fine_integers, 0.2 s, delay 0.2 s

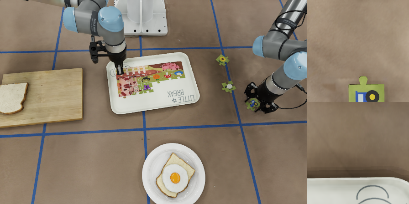R 332 -104 17, 0 -1 -100, -99 -10 0, 0. L 526 457 14, -1 0 -100, 84 53 0, 55. Camera 852 -40 828, -41 8 -91, 8 100 5
33165,-10423,1722,23254,-21035,15,0,52601,45699,1386,-15121,-27471,8,5465

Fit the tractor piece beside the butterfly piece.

33166,-10432,1722,23252,-21032,18,11,52624,45573,933,-15126,-27482,13,5503
